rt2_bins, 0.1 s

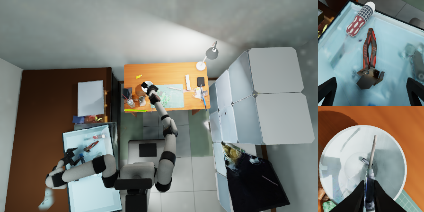R 648 -64 62, 54 27 -80, 71 -66 26, 11. L 122 502 114, 44 -58 -69, -80 -60 -1, 82. Camera 212 -131 1465, 19 -1 -98, -4 -100 0

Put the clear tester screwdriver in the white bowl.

0 128 128 128 128 128 127 190 128 128 128 128 128 128 22
